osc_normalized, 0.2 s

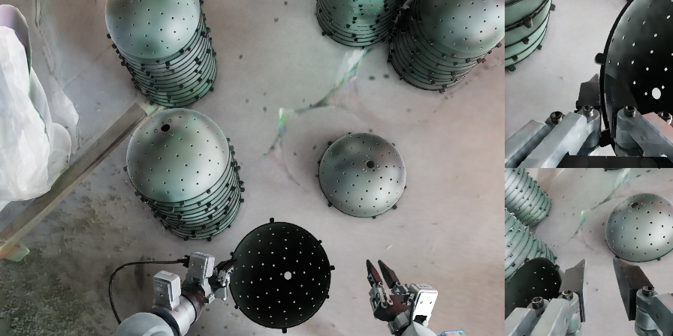R 277 -200 274, 74 39 -55, 20 -91 -37, 25. L 241 69 148, 60 -37 -71, -7 -91 42, 5. Camera 145 10 1332, 25 5 -97, 19 -98 0

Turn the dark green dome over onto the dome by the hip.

[-0.059, 0.007, 0.094, 0.198, 0.040, 0.037, 0.52, 0.074, -0.113, 0.082, -0.201, -0.078, -0.005, 1.00]
